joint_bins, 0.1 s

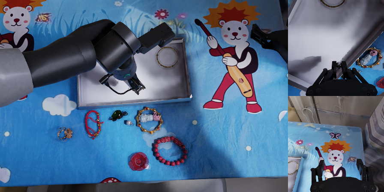R joints -5 20 -1 -124 26 60 -10, 476 -239 213, 82 8 -56, 12 -99 3, 72. L joints -78 30 106 -91 -107 58 26, 397 82 67, 6 -9 -99, -76 -65 1, 12. Camera 115 59 906, 29 -1 -96, -3 -100 0

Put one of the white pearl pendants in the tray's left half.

128 128 128 128 128 128 128 255 124 132 132 133 149 129 104 22
